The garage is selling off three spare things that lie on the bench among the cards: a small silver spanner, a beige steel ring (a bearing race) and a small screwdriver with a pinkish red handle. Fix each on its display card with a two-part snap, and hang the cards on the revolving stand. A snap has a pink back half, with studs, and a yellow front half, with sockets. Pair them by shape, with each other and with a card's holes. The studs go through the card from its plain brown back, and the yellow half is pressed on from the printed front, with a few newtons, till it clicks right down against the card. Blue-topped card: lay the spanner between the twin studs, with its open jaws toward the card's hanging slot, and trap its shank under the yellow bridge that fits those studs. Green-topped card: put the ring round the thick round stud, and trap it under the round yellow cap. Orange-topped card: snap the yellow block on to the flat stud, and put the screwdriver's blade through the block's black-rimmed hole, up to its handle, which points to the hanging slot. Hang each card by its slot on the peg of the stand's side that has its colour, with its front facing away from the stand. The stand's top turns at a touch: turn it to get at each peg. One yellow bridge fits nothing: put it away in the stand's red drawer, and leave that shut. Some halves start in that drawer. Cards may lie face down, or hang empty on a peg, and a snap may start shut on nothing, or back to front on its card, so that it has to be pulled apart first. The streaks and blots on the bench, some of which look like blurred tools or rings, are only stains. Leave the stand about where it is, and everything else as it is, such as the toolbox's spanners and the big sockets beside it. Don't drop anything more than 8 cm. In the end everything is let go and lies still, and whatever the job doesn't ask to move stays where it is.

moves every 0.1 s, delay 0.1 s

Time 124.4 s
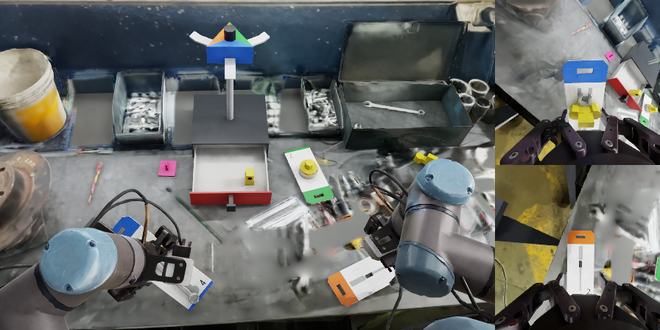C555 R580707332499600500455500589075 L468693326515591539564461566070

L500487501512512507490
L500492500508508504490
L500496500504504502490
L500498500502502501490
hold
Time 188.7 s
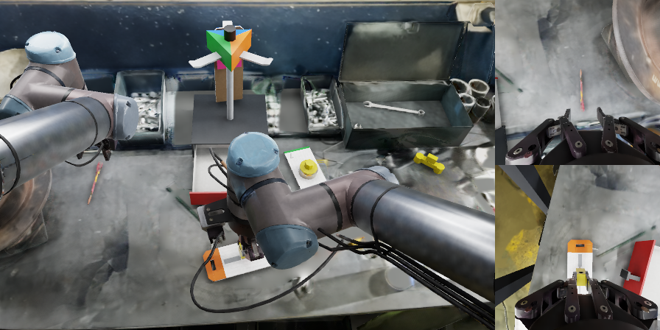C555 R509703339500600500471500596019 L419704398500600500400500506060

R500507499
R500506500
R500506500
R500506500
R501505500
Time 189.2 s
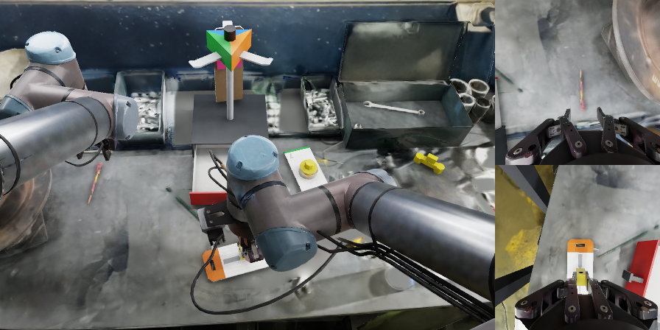C555 R509704339500600500471500596019 L419704398500600500400500506060

R501505500
R501505500
R501504499
R501504499
R500504499
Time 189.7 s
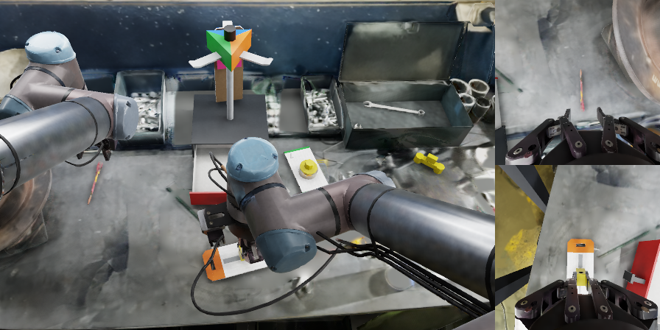C555 R509706339500600500471500596019 L419704398500600500400500506060

R500503500
R500503500
R500502500
hold
R500500500
R500498500
R500497500
R500496500
R500496500
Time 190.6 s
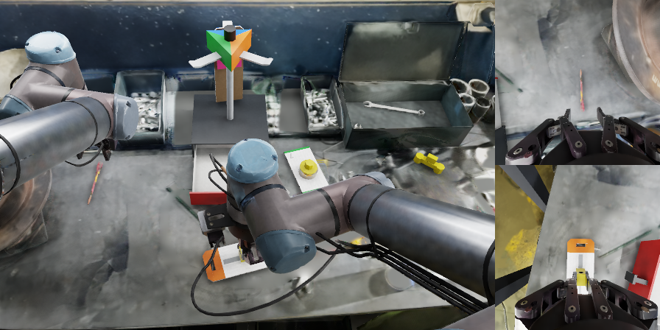C555 R509706339500600499471501596019 L419704398500600500400500506060

R500496501
R500497501
R500497501
R500498501
R500498501
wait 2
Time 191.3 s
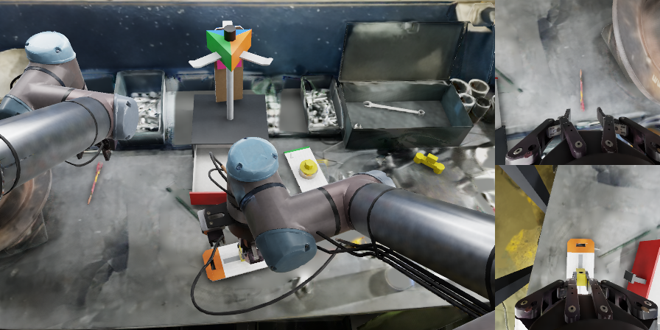C555 R509705339500600500471500596019 L419704398500600500400500506060

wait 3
R500501500
R500503500
R500504500
R500505500
R500504499500500500521
R500503499500500500521
R500503498500500500521
R500502499500500500521
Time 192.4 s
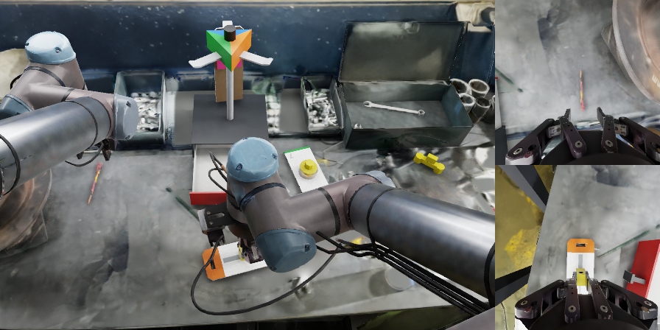C555 R509706339500600500471500596021 L419704398500600500400500506060

R500501499500500500518
R500498499
R500493499
R500489499
R500484500
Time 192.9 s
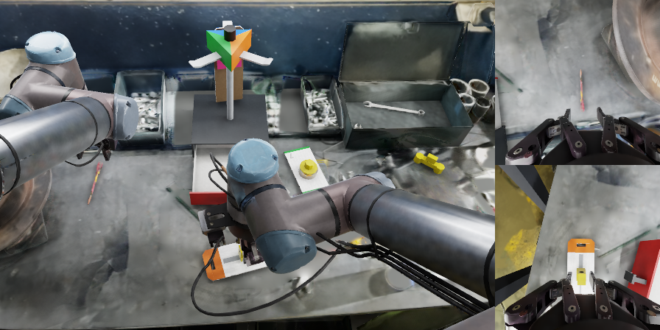C555 R509706339500600500471500596040 L419704398500600500400500506060

R500480501
R500482501
R500483501
R500488501
R500492501
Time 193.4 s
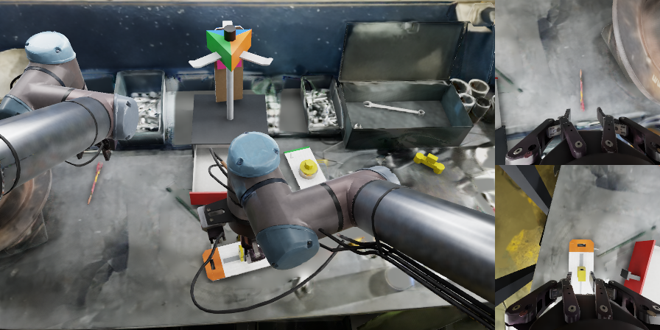C555 R509702338500600500471500596040 L419704398500600500400500506060

R500494501
R500496501
R499497502
R499497502
R499498502
R500498501
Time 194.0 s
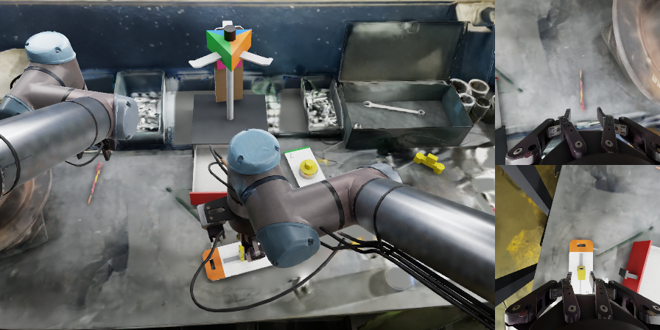C555 R509700339500600500471500596040 L419704398500600500400500506060

hold
hold
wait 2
R502501502
R506501510500499500500
R514501521501496500500
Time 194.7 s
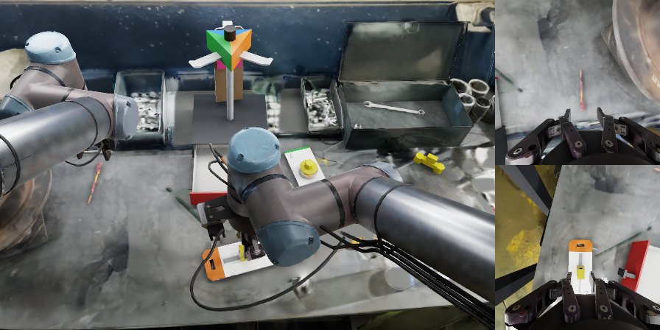C555 R509700339500600500471500596040 L419704398500600500400500506060

R524501535502494500500
R535501549504491500500
R548501562505489499500
R562501573506486499500
R576501581506484498500
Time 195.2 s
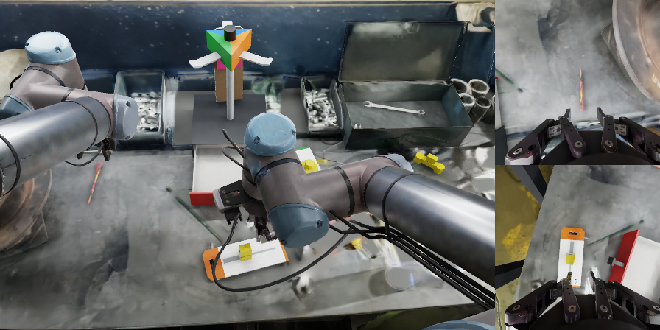C555 R517700350500600503464497593040 L419704398500600500400500506060

R590501585507483497500
R604502587507481496500
R584502566505486496500
R593502564505485495500
R603503560505484494500
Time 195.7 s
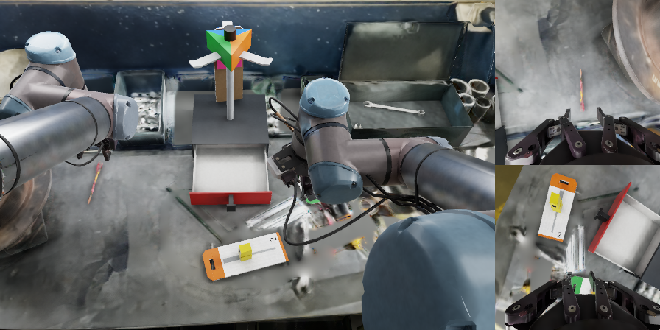C555 R541700375501600510449492586040 L419704398500600500400500506060

R619503561505483493500
R597503547504486494500
R606503543504486493500
R612504538503486492500
R623504534503485491500
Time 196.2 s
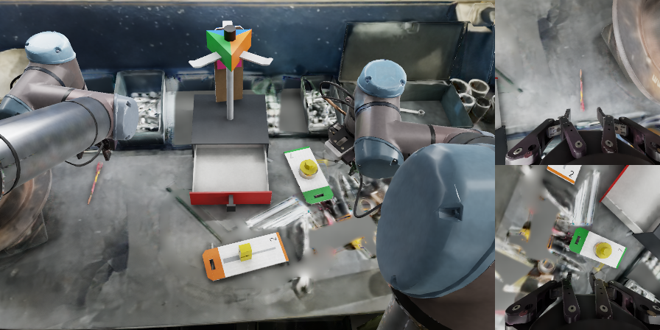C555 R571700393505599515436492576040 L419704398500600500400500506060

R598504525502488493500
R600504520502488493500
R597504515501488493500
R598504511501488492500
R593504508500489492500
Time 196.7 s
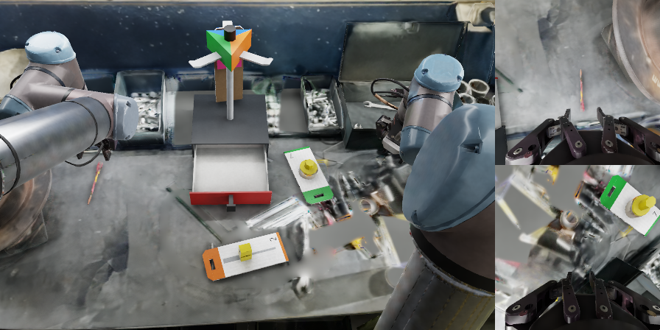C555 R603701402510598519425495566040 L419704398500600500400500506060

R580504504500491493500
R560504502500494495500
R539503500500496497500
R522503500
R511502500
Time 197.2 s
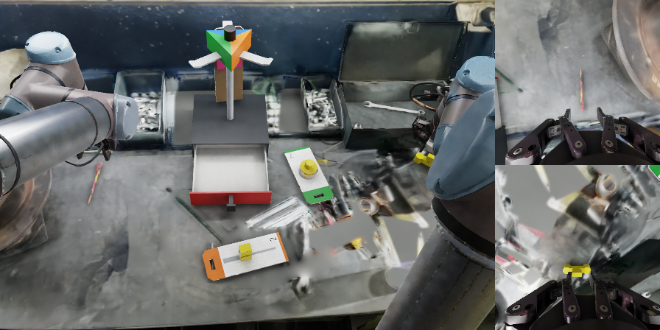C555 R624702404515597521420500560040 L419704398500600500400500506060

R505502500
R502502500
hold
hold
hold
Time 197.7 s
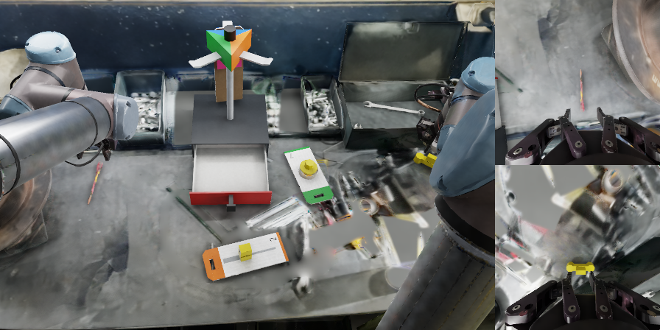C555 R626702404515597521419500559040 L419704398500600500400500506060

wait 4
L500501500
L500503500
L501508500500500500488
L501512500500499500488
L501517500500499500480
L501519500500499500480
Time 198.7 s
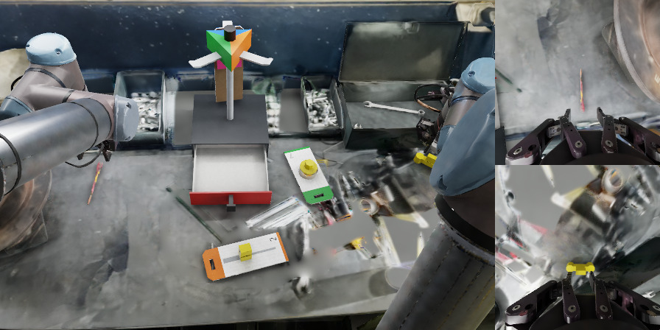C555 R626702404515597521419500559040 L419705398500600500400500506054

L501520500500499500482
L501520501499499500483
L501519501499499500487
L501518501500500500488
L501514500
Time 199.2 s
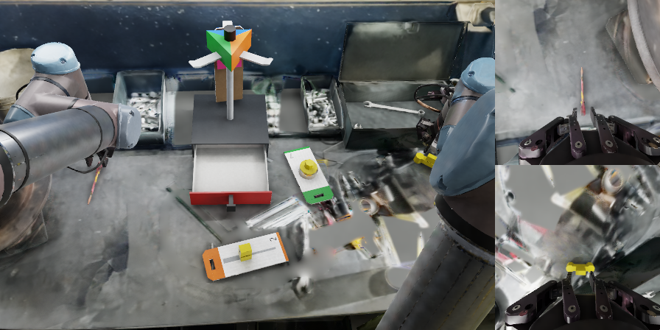C555 R626702404515597521419500559040 L419710398500600500400500505031

L501511500
L501508500
L501505500
L500503500
L500502500
